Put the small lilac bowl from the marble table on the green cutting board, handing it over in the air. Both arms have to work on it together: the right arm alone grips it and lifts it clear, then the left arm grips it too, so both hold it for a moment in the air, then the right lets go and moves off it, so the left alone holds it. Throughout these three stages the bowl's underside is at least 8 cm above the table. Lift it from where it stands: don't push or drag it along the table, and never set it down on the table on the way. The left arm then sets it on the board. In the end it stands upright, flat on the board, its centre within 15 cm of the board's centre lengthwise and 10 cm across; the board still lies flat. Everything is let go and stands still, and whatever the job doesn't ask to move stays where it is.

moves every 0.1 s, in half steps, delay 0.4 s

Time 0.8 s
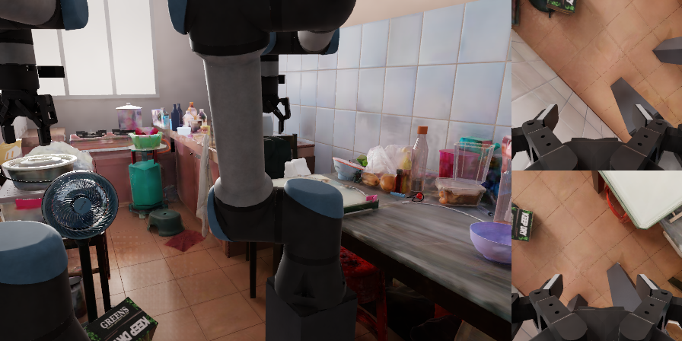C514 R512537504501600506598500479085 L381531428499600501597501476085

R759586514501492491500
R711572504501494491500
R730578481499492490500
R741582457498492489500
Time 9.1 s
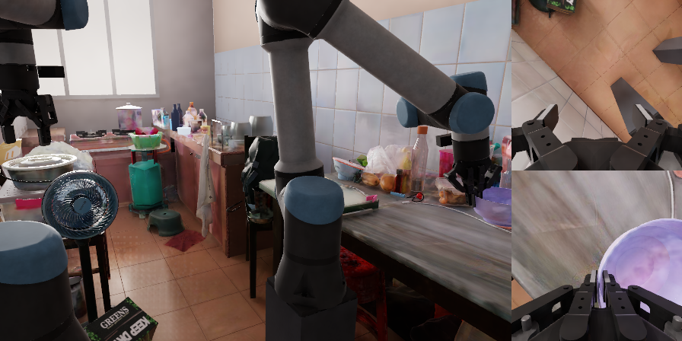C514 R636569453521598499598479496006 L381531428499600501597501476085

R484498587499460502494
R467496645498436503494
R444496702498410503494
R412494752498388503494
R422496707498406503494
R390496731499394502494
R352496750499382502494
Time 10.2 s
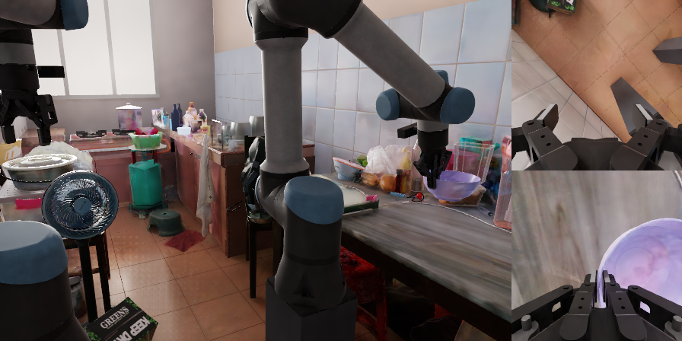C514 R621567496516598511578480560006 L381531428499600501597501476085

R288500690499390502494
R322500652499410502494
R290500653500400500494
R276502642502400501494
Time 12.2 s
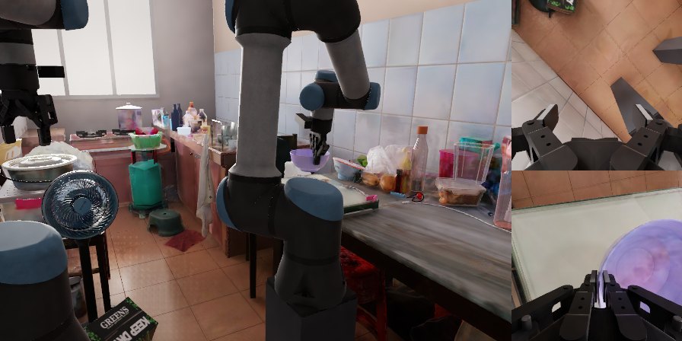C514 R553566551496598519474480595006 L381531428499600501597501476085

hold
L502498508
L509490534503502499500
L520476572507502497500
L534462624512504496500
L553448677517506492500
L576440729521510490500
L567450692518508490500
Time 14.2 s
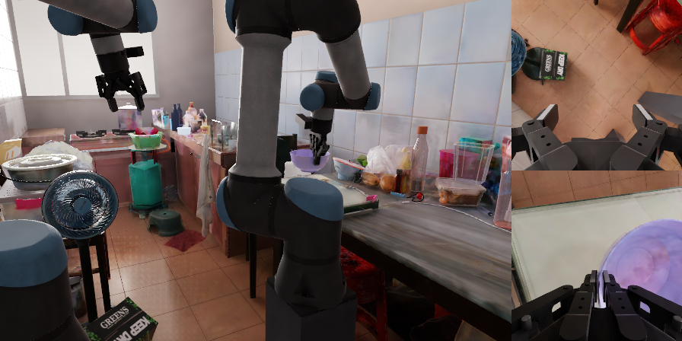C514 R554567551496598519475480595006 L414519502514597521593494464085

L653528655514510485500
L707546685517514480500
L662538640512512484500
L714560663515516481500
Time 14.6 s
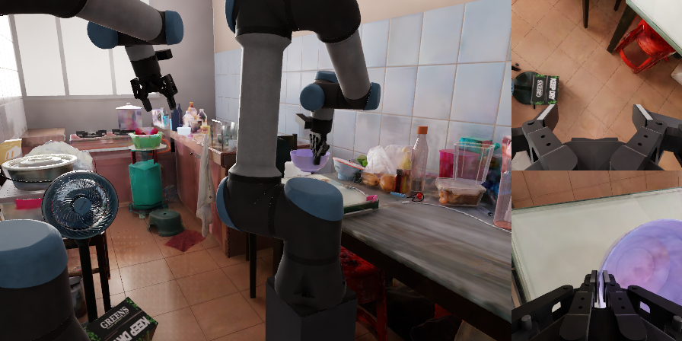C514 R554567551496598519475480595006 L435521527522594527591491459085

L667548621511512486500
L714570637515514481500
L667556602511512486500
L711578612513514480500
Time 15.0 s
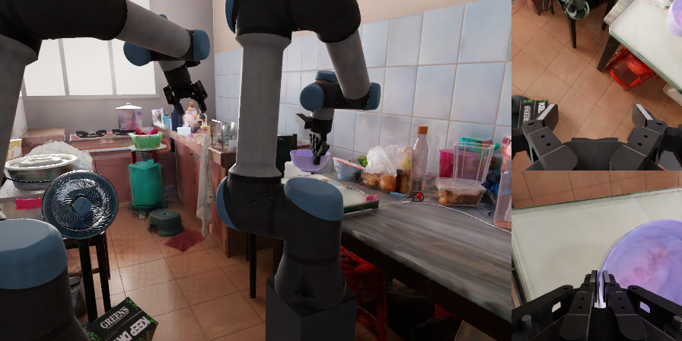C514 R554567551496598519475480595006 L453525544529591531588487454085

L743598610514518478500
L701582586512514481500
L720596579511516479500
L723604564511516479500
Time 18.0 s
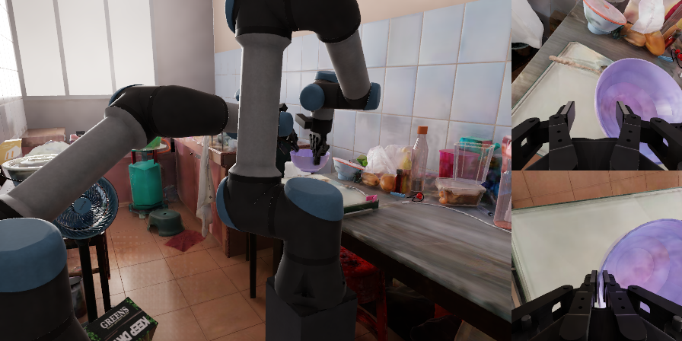C514 R554567551496598519475480595006 L534562576557574535572475435048

L508514505
L509512504500500500491
L507512504
L507510504
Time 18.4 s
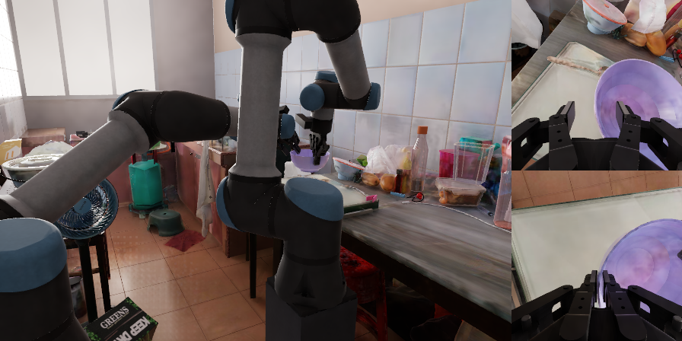C514 R554567551496598519475480595006 L536564577557575534572475435037

L507510504
L505508503
L505508503
L505508503
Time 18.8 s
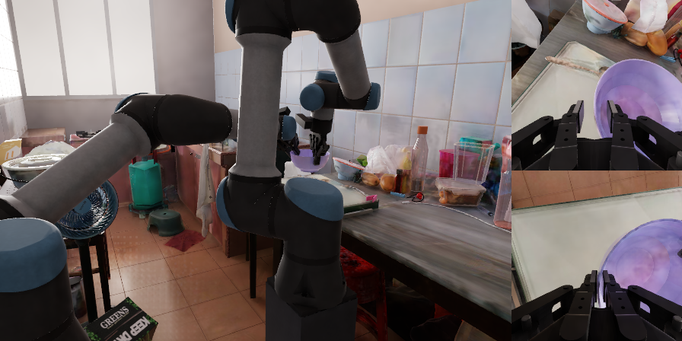C514 R554567551496598519475480595006 L537565578557575534572475435028

L505508503
L505508503
L505508503
L503508502
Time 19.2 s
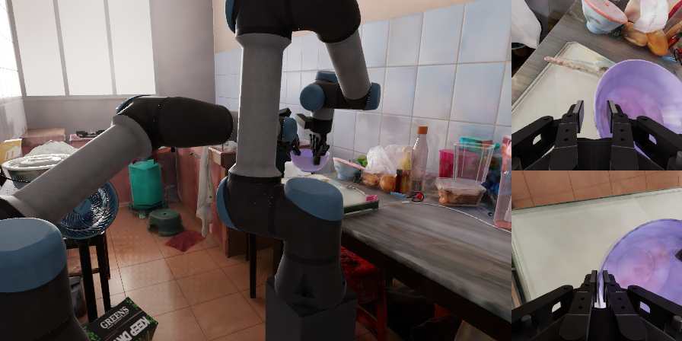C514 R554567551496598519475480595006 L538566578557574534572475435028

L503508502
L503508502
L503508502
L503506502499500502472
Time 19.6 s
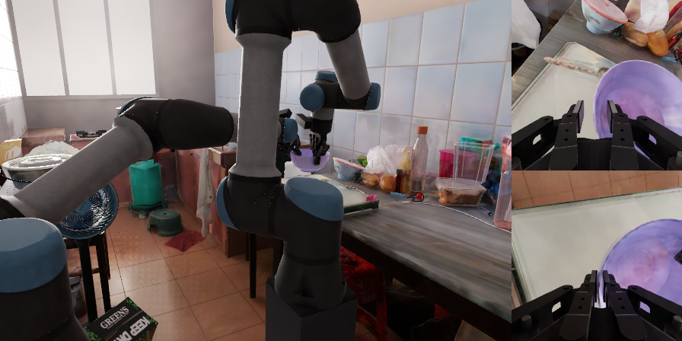C514 R554567551496598519475480595006 L538567579557574534572475435028

L502504501499500502472
L500504500499500502472
hold
L500502500499500502483
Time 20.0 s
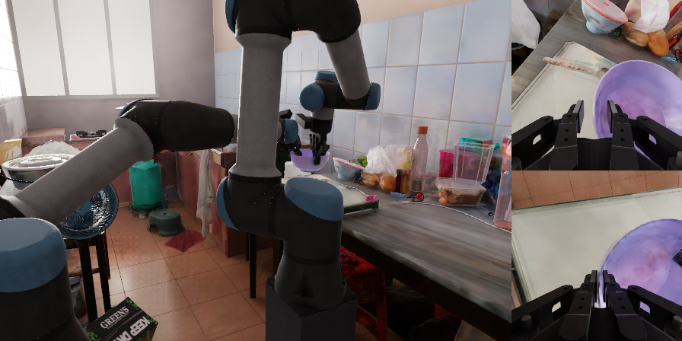C514 R554567551496598519475480595006 L539567579557574534572475435028

L499502502500500500493
L499502502500500500492
L500502500500500500492
hold
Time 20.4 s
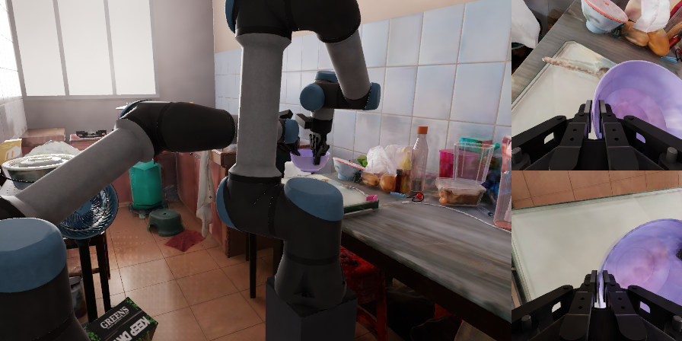C514 R554567551496598519475480595006 L539567579557575534572475435008

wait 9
R500498500500500500535
R500498500500500500535
R498496499500500500535
R498492499500500500535
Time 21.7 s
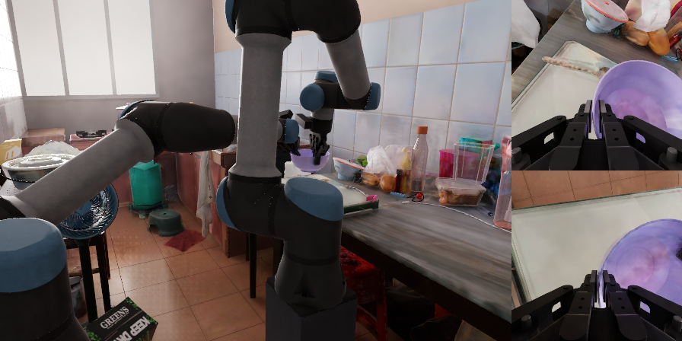C514 R554567551496598519475480595006 L539567579557575534572475435008

R499480497500500500528
R500470496500500500512
R502460494
R504454491
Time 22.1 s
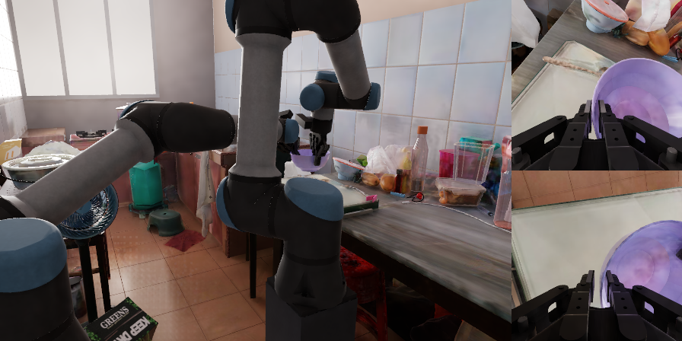C514 R554566551496598519475481595035 L539568579557575534572475435007

R506450487
R505450484
R506450483
R506450483
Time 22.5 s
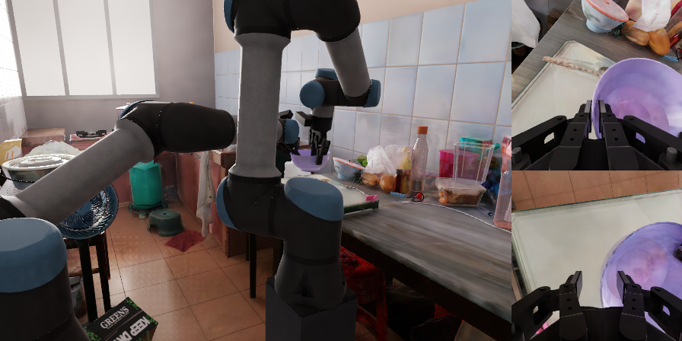C514 R553563550495598519475481595041 L539568579557575534572475435007

R507450481
R507448481
R507458485
R504468491
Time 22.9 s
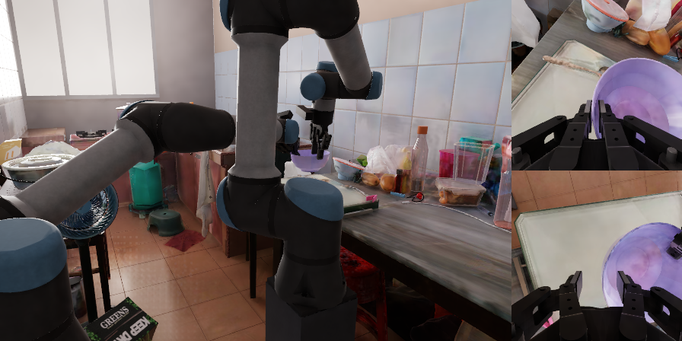C514 R554557548495598518475481595041 L539568579557575534572475435007

R503480495
R503486499
R503492499
R502494501
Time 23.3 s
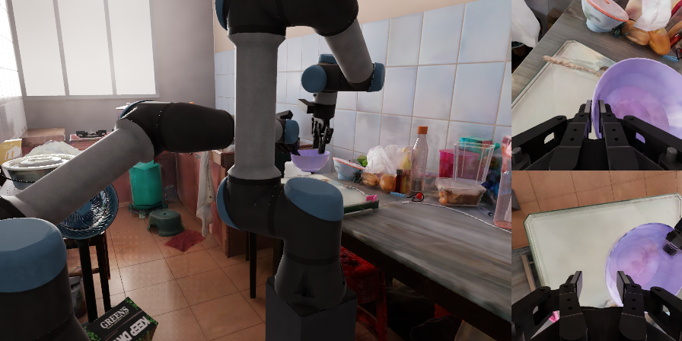C514 R554553546495598518475481595041 L539568579557575534572475435007

R502494501
hold
hold
hold
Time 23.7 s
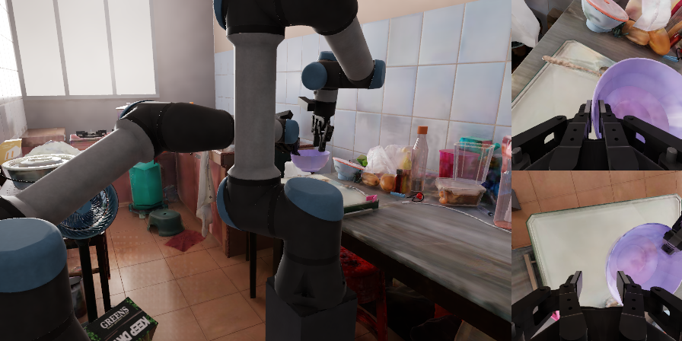C514 R555552545495598519475481595041 L539568579557575534572475435007

hold
hold
hold
L502510501502502501493
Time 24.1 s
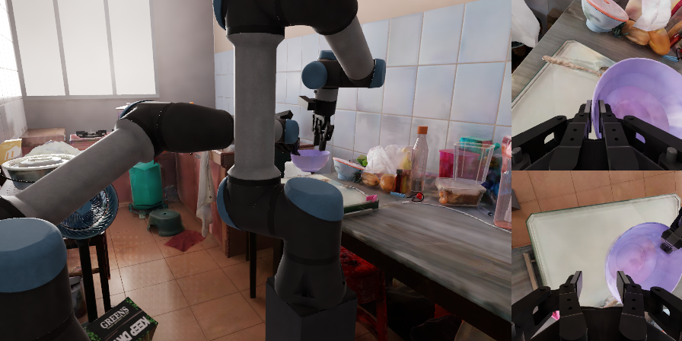C514 R555551546496598519475480595041 L539568579557575534572475435007

L504522500503504502493
L507532500505506503493
L510544499505506503493
L510552499504506505493
L508548498502506504493
L508548498502506504493
L507546497502506504493
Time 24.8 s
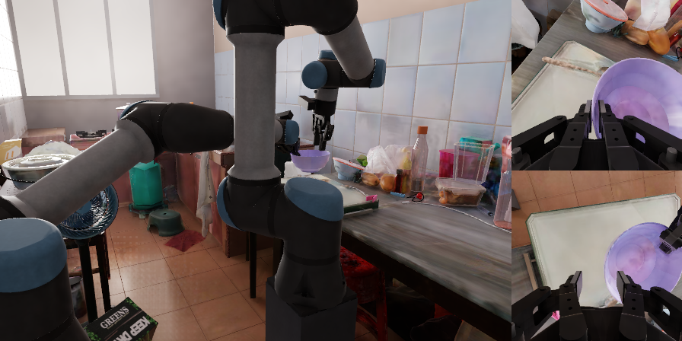C514 R555551546496598519475480595041 L540569579557574534571476434007

L507546497502506504493
L507546497502506504493
L507544497502504504493
L506542499
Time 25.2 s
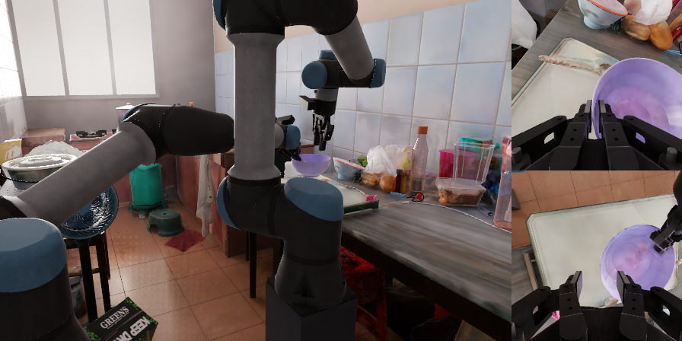C514 R555551546496598519475480595041 L541573579557575534569478431007

L506540499502504504493
L506538499
L506536499
L504534498502504501493
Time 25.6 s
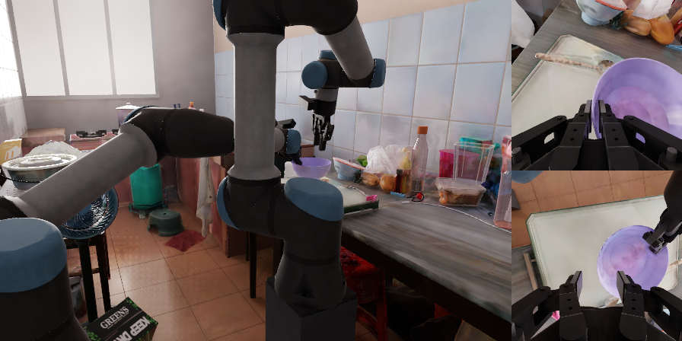C514 R555551546496598519475480595041 L541576579557575534568480430007

L504530498
L503528499
L501528498
L501528498
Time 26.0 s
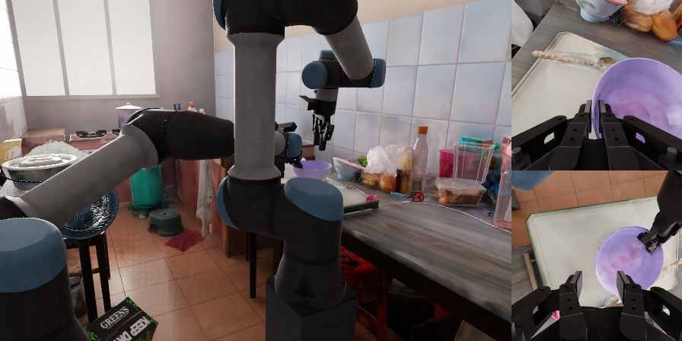C514 R555551546496598519475480595041 L542579579557575534568481429007

L501526498
L501526498
L501526498
L501526498
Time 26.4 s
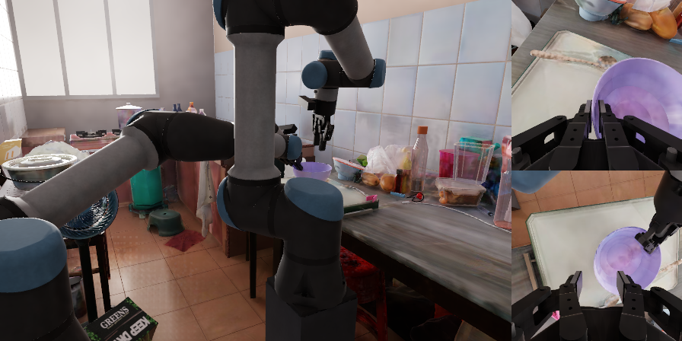C514 R555551546496598519475480595041 L542580579557574534567482428007

L499526497
L499526497
L499526497
L499526497
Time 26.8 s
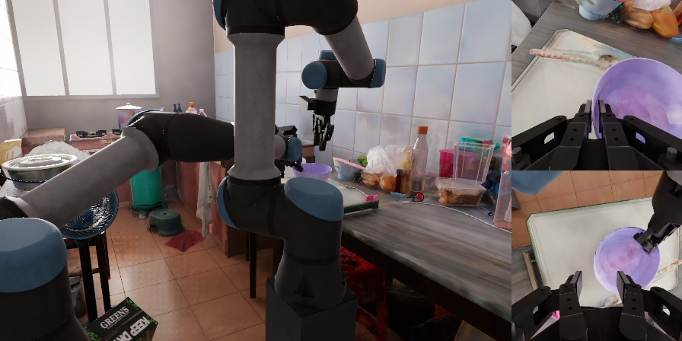C514 R555551546496598519475481595041 L542582579557574534567482428007

L501526498
L501524498
L501524498
L501520498
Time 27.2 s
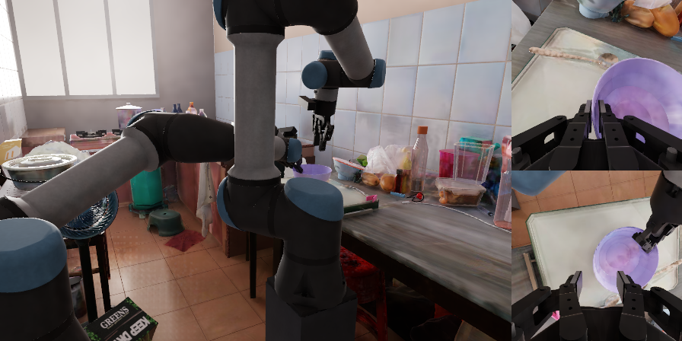C514 R555551546496598519475481595041 L542583579557574534567482428007

L501518498
L501516498
L501516498
L500514500
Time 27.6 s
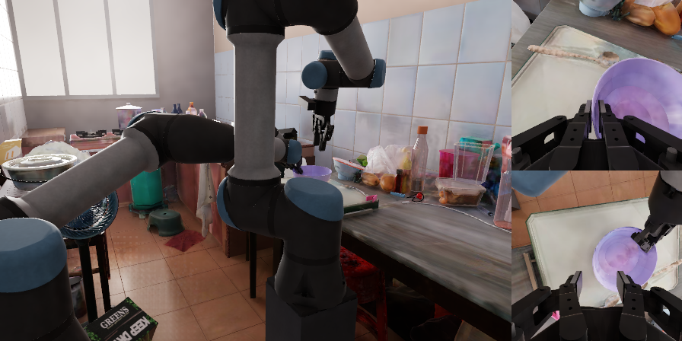C514 R555551546496598519475481595041 L542584579557574534567482428007

L500510500
L500506500
hold
hold
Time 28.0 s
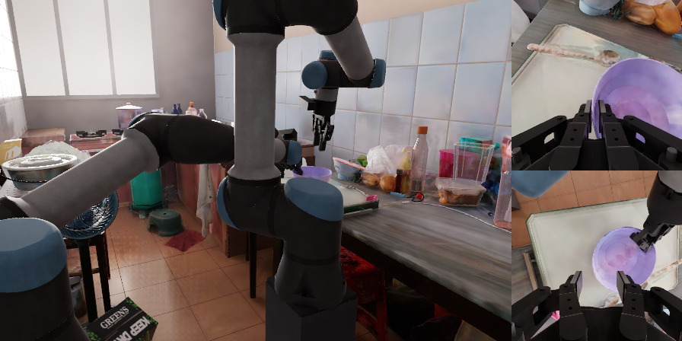C514 R555551546496598519475481595041 L542585579557575534567481428007

L500496500
L500494500
L500496500
L500496500
